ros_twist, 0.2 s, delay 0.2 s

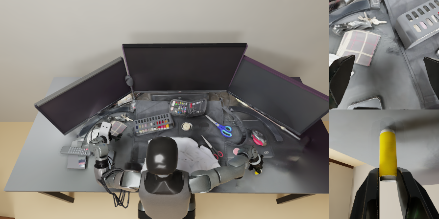R 140 -513 58, -36 -53 -77, 83 -56 0, 16. L 282 298 172, 73 -25 -63, -30 -95 4, 82. Camera -188 -16 1130, 55 4 -83, 5 -100 -1

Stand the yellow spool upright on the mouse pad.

right_twist: {linear: {x: 0.004, y: 0.003, z: 0.001}, angular: {x: 0.02, y: 0.00, z: 0.00}}
right_gripper: {position: 0.000}
left_twist: {linear: {x: 0.000, y: 0.000, z: 0.000}, angular: {x: 0.00, y: 0.00, z: 0.00}}
left_gripper: {position: 0.082}
